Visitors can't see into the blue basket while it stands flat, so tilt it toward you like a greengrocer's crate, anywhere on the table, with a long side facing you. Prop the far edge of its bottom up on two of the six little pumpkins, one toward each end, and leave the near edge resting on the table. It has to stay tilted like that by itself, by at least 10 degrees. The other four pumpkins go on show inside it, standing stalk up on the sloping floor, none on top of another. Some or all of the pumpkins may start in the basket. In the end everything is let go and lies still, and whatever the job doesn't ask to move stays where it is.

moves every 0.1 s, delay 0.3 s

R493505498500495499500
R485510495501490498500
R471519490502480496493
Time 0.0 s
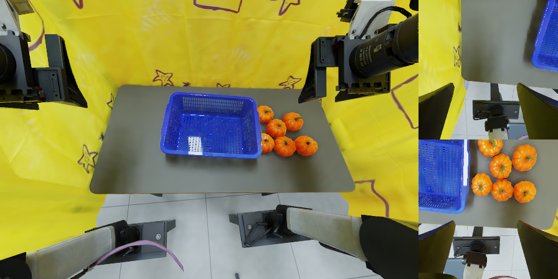C565 R565565310496588548600500508087 L428563299493586550599502510087

R458521484505472494493
R451525479506466492490
R449528479506463492494
R449532479505462491491
R449533480505462491494
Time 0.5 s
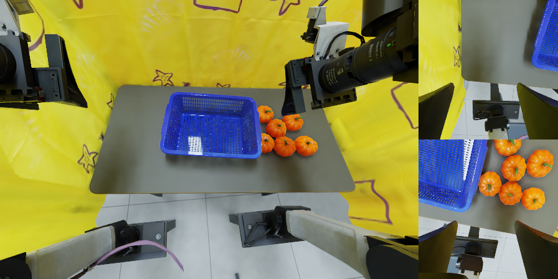C565 R555574307489588546595497530079 L428563299493586550599502510087

R450534480505462491491
R451533480505462491494
R451533481506462491490
R450533481506462491494
R453531482506463491492
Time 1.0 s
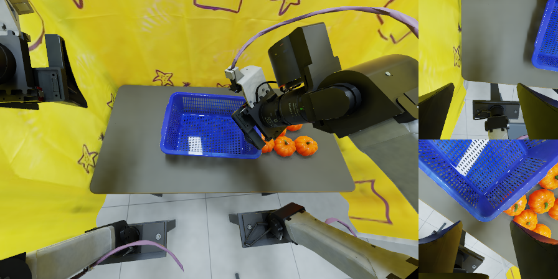C565 R531590298474588539566487574066 L428563299493586550599502510087

R455532484504465491495
R466527488503472492494
R474520491503478494500
R486509496503487497500
R493503499502493499500
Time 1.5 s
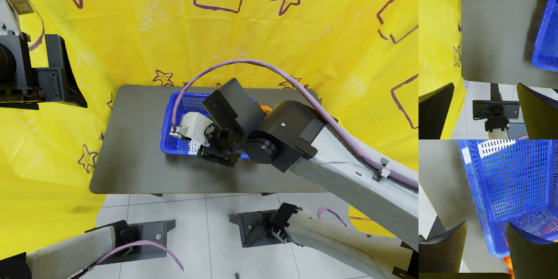C565 R511605290465589528520478595053 L428563299493586550599502510087

R497501500502496499500
R497501500501497500500
R497501500
R497500499
R498500499
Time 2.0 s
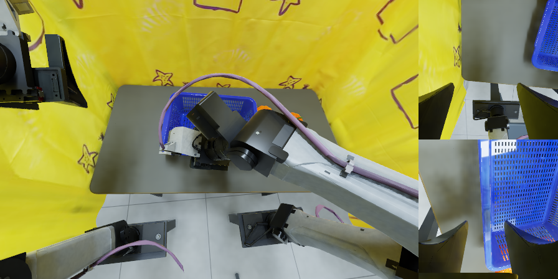C565 R506608289465590525506476597051 L428563299493586550599502510087

hold
hold
hold
R500509502
R500517504
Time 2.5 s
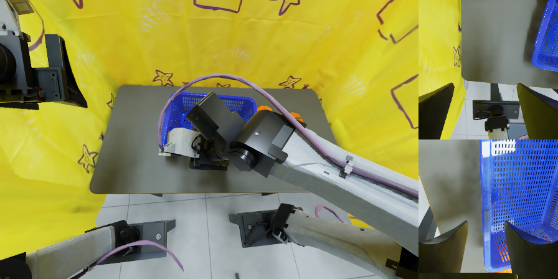C565 R506608289464590525505475597051 L428563299493586550599502510087

R502525505
R503528507
R504525507
R504522506
R504518505
R503517505
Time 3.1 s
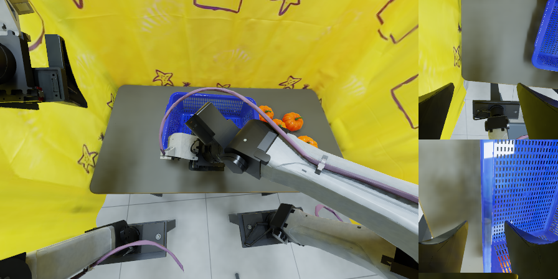C565 R505616291464590525504474597051 L428563299493586550599502510087

R503511503
R502505501
hold
hold
hold
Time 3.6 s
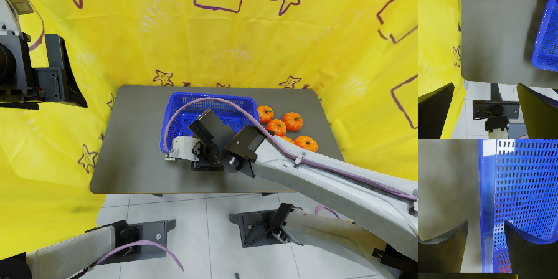C565 R506624292465590525503474597051 L428563299493586550599502510087

R500499501499501501460
R500499501500501501460
R500499501500501501467
R500500500500501500486
R500500500500501500486
R500500500500501500486
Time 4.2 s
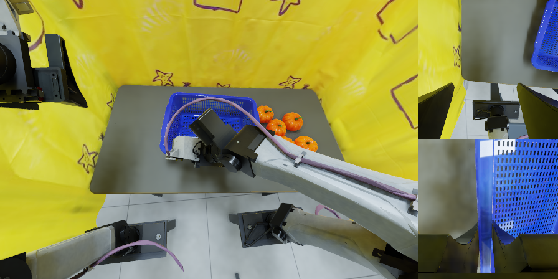C565 R506624293465590525504475597014 L428563299493586550599502510087

R500497499504501500490
R500495498508501500490
R506493485510498500490
R510492472511495499490
R513491464508492500490
R515491465507492500490
R513493474503494500490
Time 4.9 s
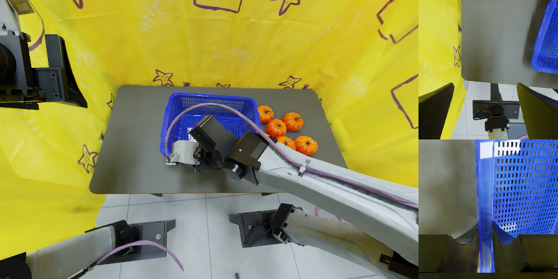C565 R506624289464589528501470595014 L428563299493586550599502510087

R509495481500496500490
R504497492496498501490
R500499497493499501490
R499499500495499501490
R499498500
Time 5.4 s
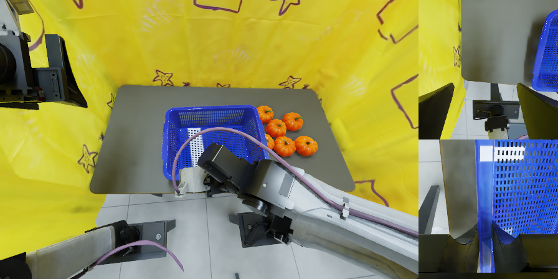C565 R512624276462589525491470595014 L428563299493586550599502510087

R499498500
R499498499
R499498499
R499498499
R499498499499499500537
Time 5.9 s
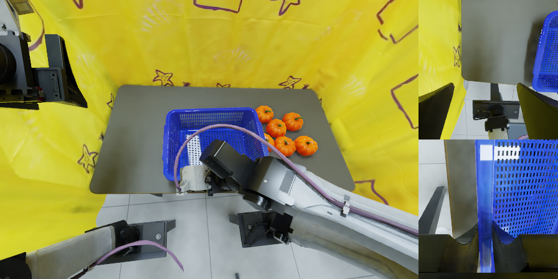C565 R512624276461590521491474596014 L428563299493586550599502510087

R499498500500499500537
R498498501500499500528
R497496502
R497496502
R498496502
R499497502
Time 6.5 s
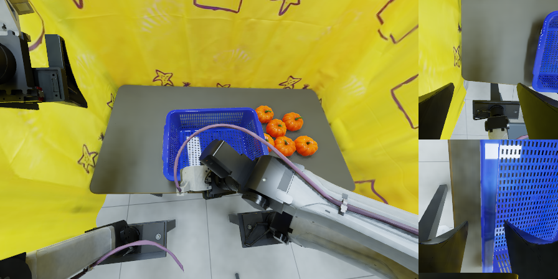C565 R512624275462591518490476597050 L428563299493586550599502510087

R499490500
R500482497
R499470494
R499461492502501502500
R497462493503501503500
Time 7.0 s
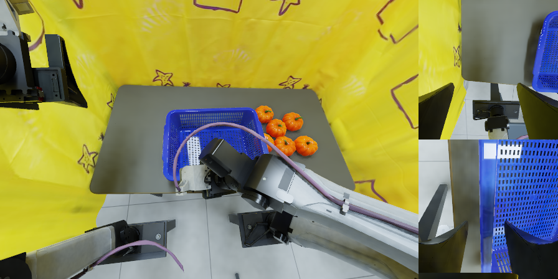C565 R512623275463591518490477597050 L428563299493586550599502510087

R497469495503502503500
R499483497502503502500
R500492499501503501500
R502497500501503500500
R502498500
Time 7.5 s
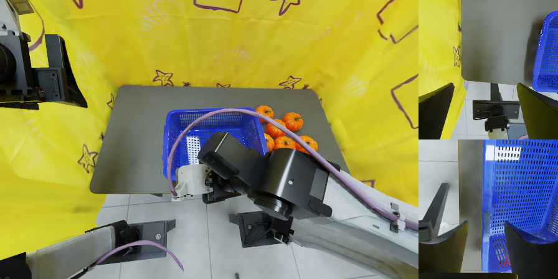C565 R512610272461590518488476596050 L428563299493586550599502510087

R501498500
R501498500
hold
hold
hold
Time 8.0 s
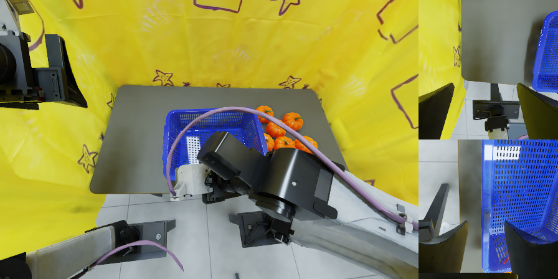C565 R512609272461590518489476596050 L428563299493586550599502510087

hold
hold
hold
R501492501
R502484502
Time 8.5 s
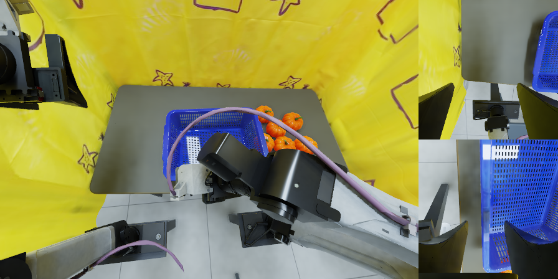C565 R512609272462590520491475596050 L428563299493586550599502510087

R511483511500507502500
R521487519499514503500
R532494526498524503506
R536497529497530504506
R540500531496534505507
R543501532495535506500
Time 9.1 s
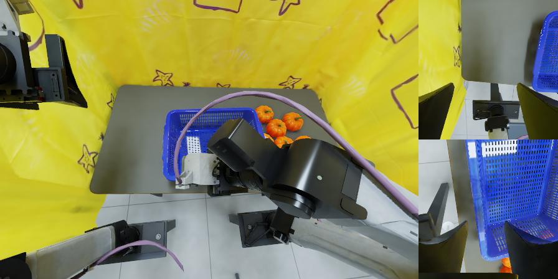C565 R517603276463590524502475597051 L428563299493587550599502510087

R544502532495535506506
R543502532495534507500
R541503534495534507506
R541504535495534507500
R541503536495535507505
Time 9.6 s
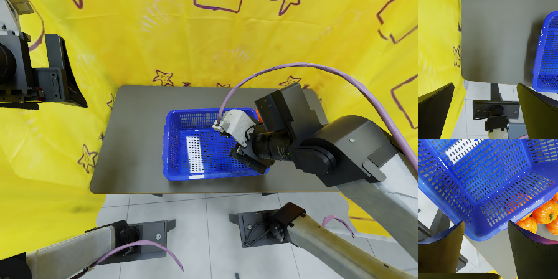C565 R536602290475589538550478584061 L428563299493587550599502510087

R542503536496535508500
R542503537496536508506
R543504536496537508500
R544505536496537507506
R546505536496538506500
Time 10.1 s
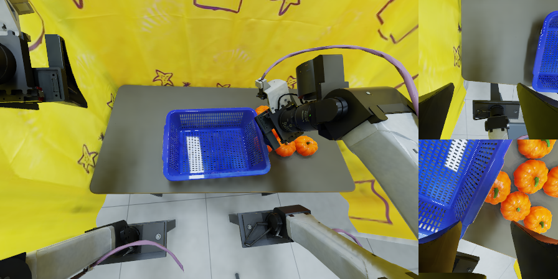C565 R555602305490590543586486550070 L428563299493587550599502510087

R548505536496539506506
R550506536496540506500
R550507534496541505506
R549509532495541505500
R544512528495542505505
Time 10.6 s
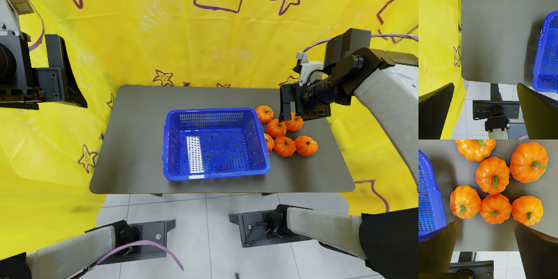C565 R574601321504591541600495503079 L428563299493587550599502510087

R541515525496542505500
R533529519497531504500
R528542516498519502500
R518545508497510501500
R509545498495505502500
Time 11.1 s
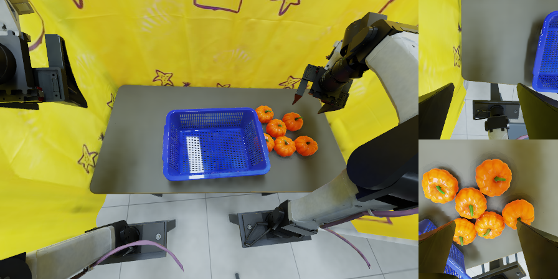C565 R591603334517593532589500455086 L428563299493587550599502510087

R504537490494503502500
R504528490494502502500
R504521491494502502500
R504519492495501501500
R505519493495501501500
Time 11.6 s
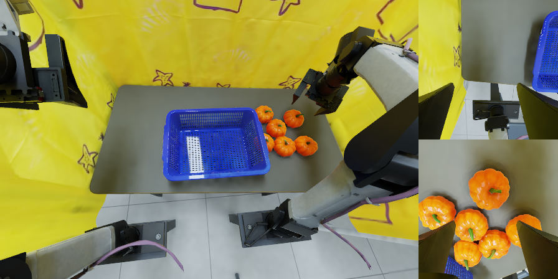C565 R595612339520593532584501445086 L428563299493587550599502510087

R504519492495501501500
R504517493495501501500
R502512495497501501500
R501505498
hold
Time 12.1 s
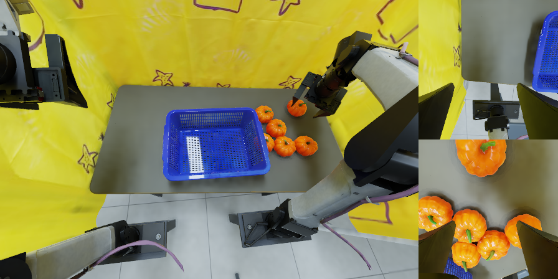C565 R596615338519594529583501444086 L428563299493587550599502510087

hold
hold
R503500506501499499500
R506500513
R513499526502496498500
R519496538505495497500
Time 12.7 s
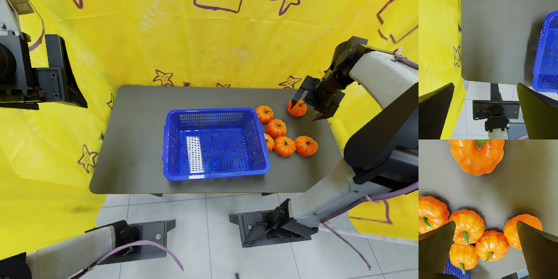C565 R596617337519594528583500444086 L428563299493587550599502510087

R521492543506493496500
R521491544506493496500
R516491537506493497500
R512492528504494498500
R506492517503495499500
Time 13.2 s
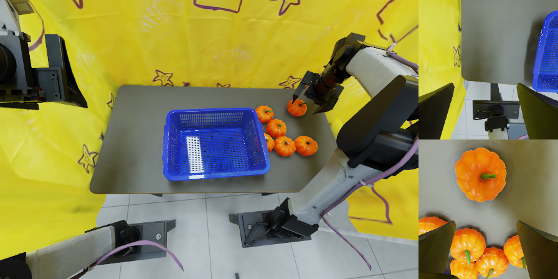C565 R602619348520593531584499446086 L428563299493587550599502510087

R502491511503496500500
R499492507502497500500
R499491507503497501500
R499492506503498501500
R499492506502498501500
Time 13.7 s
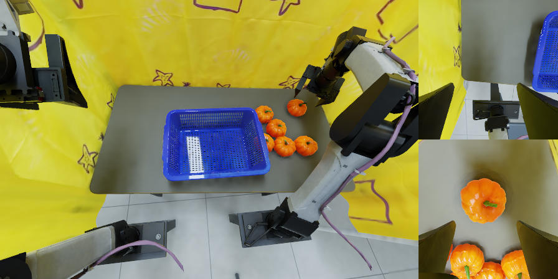C565 R606619356522592533586498449086 L428563299493587550599502510087

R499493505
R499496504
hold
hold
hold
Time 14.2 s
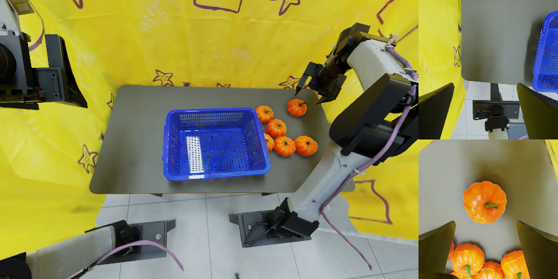C565 R606617357521591535587499450086 L428563299493587550599502510087

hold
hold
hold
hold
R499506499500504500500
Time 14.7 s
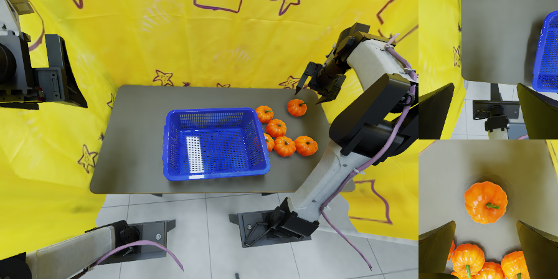C565 R606617357520591536587500451086 L428563299493587550599502510087

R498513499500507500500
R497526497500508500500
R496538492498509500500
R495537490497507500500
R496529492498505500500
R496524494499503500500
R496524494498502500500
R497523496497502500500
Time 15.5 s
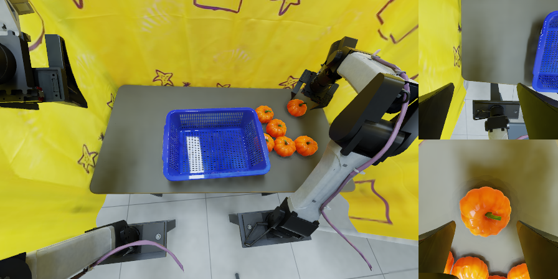C565 R606627358522591536584501445086 L428563299493587550599502510087

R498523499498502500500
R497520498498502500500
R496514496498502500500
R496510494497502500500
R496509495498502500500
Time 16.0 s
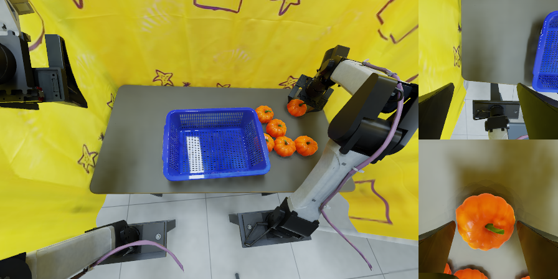C565 R607633358523590536583501445086 L428563299493587550599502510087

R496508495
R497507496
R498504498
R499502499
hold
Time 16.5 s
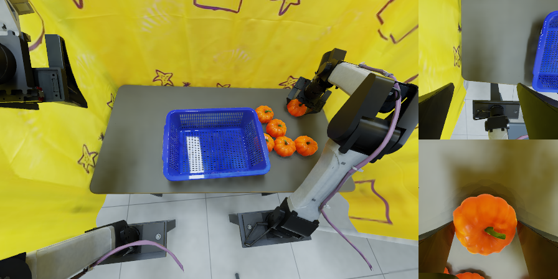C565 R606635358523591535583501444086 L428563299493587550599502510087

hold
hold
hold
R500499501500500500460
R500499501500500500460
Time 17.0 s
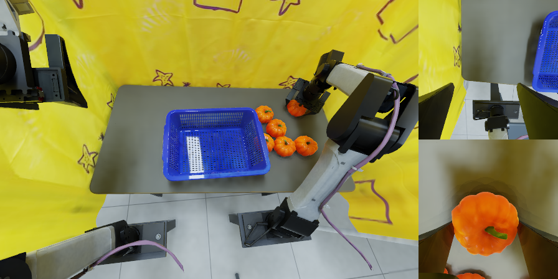C565 R606636357523591534582500443086 L428563299493587550599502510087

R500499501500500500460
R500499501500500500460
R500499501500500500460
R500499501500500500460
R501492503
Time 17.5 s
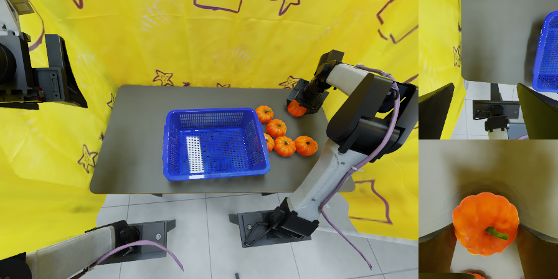C565 R606636357523591534582500443075 L428563299493587550599502510087

R502485505
R503474507
R504465510503500499490
R504457509504500498490
R503452508504500498490
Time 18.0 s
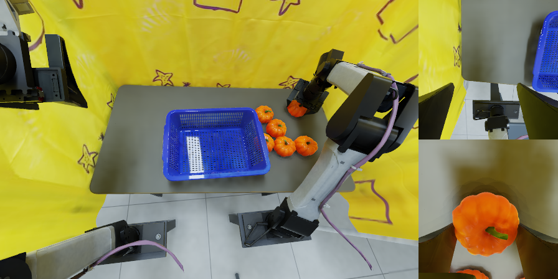C565 R605635356522592531582499443075 L428563299493587550599502510087

R502457504504500498490
R501461503505500498490
R501472501504500498490
R501474503505500498490
R502474506506500498490
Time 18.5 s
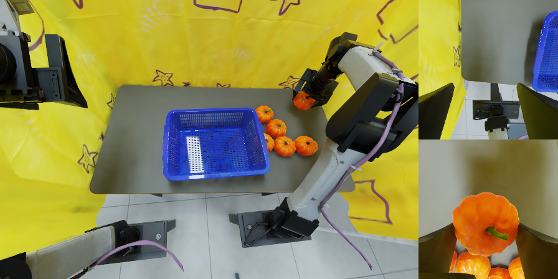C565 R606624357522593530582499443075 L428563299493587550599502510087

R502475505506500498490
R502475505506500498490
R502476505506500498490
R502477504506500498490
R501480503505500498490
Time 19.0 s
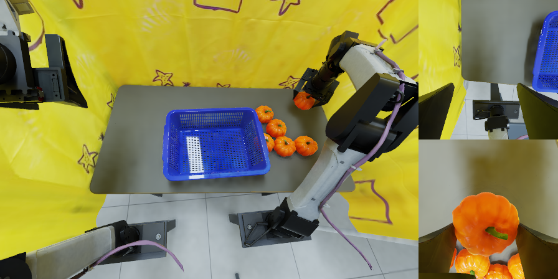C565 R605623356522593529582498443075 L428563299493587550599502510087

R501485502504500499490
R501493502
hold
R500504500
R500504500
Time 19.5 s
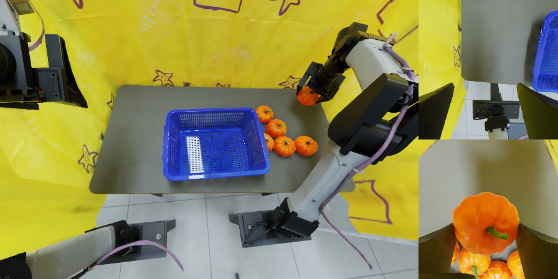C565 R606617357524591534582500443075 L428563299493587550599502510087

R500504500
R500504500
R500504500
R500504500
R500504499
R500504499
R499504499
R498496499
R498488498
R481484499499496500490
R464484502500491500490
R440488500500485500490
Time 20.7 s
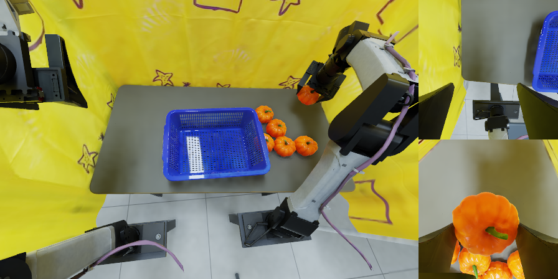C565 R606616357524591534582500443075 L428563299493587550599502510087

R425488497501481500490
R420490495501480500490
R421493493500480500490
R424497492500480499490
R425499492499480499490
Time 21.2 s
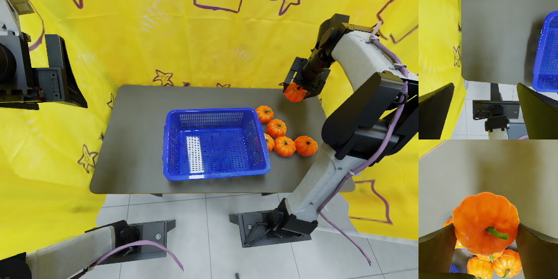C565 R586612358518591537590500456075 L428563299493587550599502510087

R425498492499480499490
R425497492500480499490
R426499491500480499490
R427500491500479499490
R440511493500483499490
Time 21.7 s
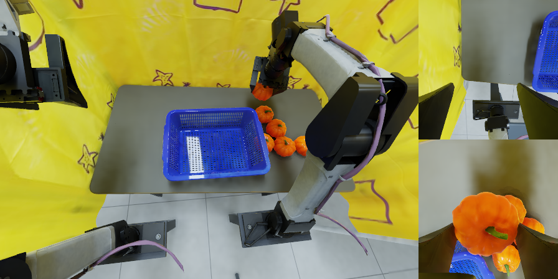C565 R553612357507591541599501483075 L428563299493587550599502510087

R450522495500486499490
R473540496499492499490
R491559490495496497490
R502560487492498496490
R504551488493498496490
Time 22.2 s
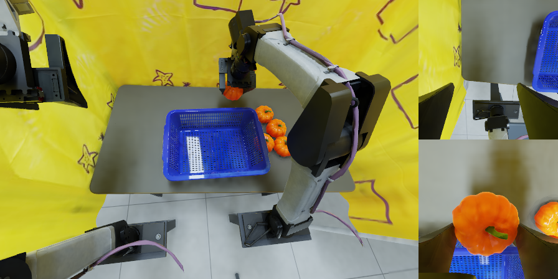C565 R525612356495588546600502507075 L428563299493587550599502510087

R503542491494498497490
R503538491494499497490
R503537492494499497490
R503538491494498497490
R503532493494498497490
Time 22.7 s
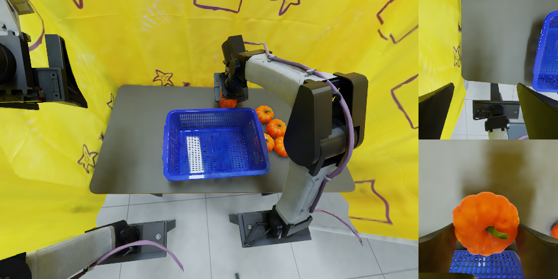C565 R523626355494589546600502508075 L428563299493587550599502510087

R502526495494498497490
R502521495495498497490
R502517496496499497490
R501514497497498498514
R501513497497498498513
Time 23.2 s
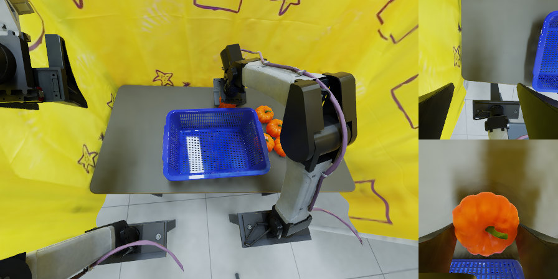C565 R523632355495590544600502508075 L428563299493587550599502510087

R501513497497498498511
R502513496496499498500
R502512496497499498500
R501508498
R501503498
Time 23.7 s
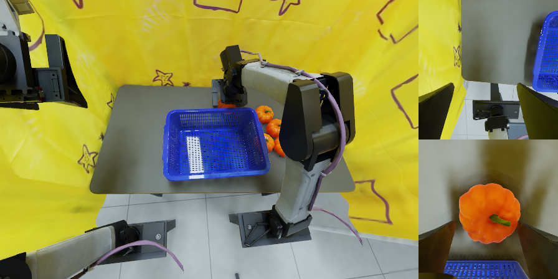C565 R524633355495590543600501508087 L428563299493587550599502510087

R501502499
R500502499
R500501499
hold
hold
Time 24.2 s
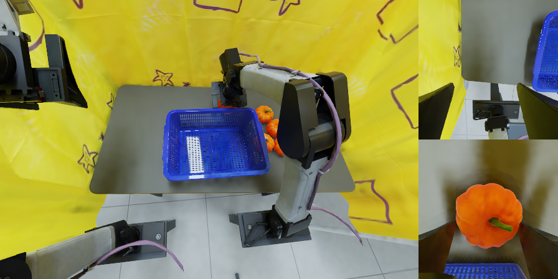C565 R524636354496591542600500509087 L428563299493587550599502510087

hold
R499493502
R498485506
R497474510
R496465514504500501500
R496458513504500501500
R497454511504500501500
R502443507505500501500
R507435501504500501500
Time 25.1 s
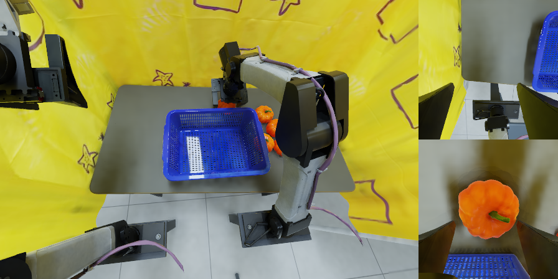C565 R524630354497593538600499509087 L428563299493587550599502510087

R527443482503490501500
R544451468504481501500
R559464453502475501500
R563473450501473501500
R559482450500470501500
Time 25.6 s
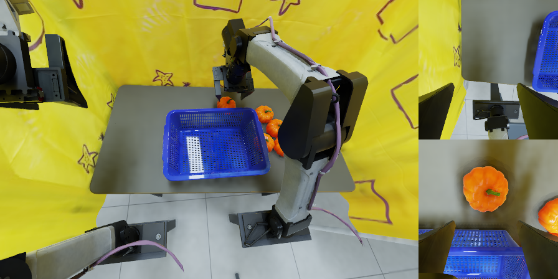C565 R527615350497594534599498514087 L428563299493587550599502510087

R555488450499468500500
R553489450499467500500
R553489451500467501500
R553490453501466501500
R552492455501464501500
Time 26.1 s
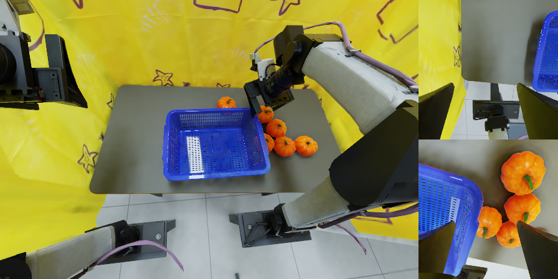C565 R554610329490596525591499542087 L428563299493587550599502510087

R541504465503469501500
R531515474505475501500
R515519485505483502500
R503517494505489502500
R498506500506494502500
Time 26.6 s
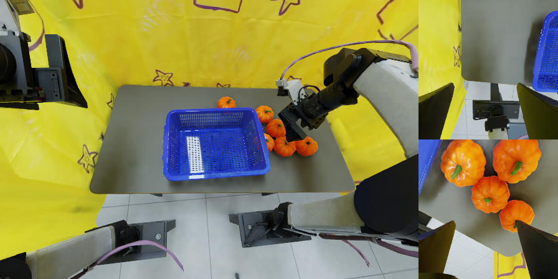C565 R578611310483598513573503569087 L428563299493587550599502510087

R497499499504498502500
R497495500504499502500
R497494500505500502500
R497494500504500502500
R497494500504500502500
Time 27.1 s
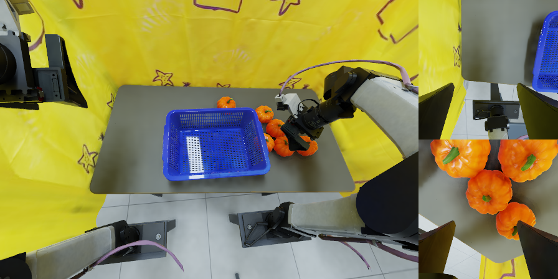C565 R581618307481598511564503577087 L428563299493587550599502510087

R497494500504500502500
R498496500503500502500
hold
hold
hold
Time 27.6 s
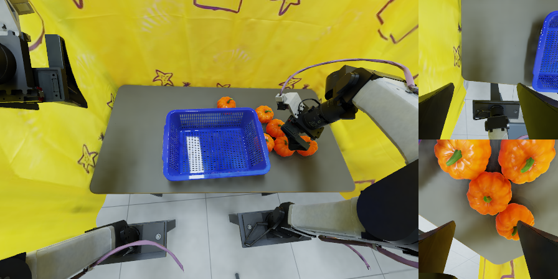C565 R580616307480597514563502578087 L428563299493587550599502510087

hold
R501508500
R501515500
R500525498
R500532497
